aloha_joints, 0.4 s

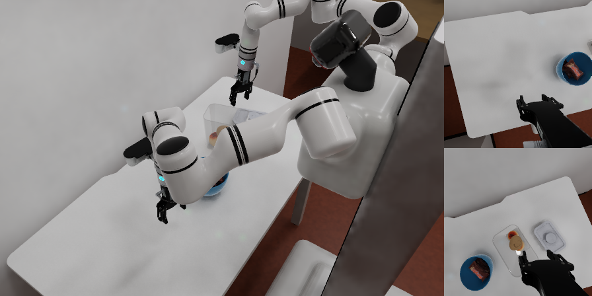R joints 65 76 41 64 85 -74 -128, 420 -209 193, 8 3 -100, -25 -97 -5, 61. L joints -44 -68 -44 -83 -80 71 153, 322 300 153, -1 0 -100, -16 -99 0, 62. Camera -136 744 1006, 40 -60 -70, -83 -56 0
[-0.766, -1.188, -0.760, -1.457, -1.398, 1.238, 2.666, 1.00, 1.128, 1.334, 0.707, 1.111, 1.482, -1.297, -2.238, 0.98]

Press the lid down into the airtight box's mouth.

[-0.766, -1.188, -0.760, -1.457, -1.398, 1.238, 2.666, 1.00, 0.886, 1.306, 0.750, 1.008, 1.449, -1.180, -2.958, 1.00]
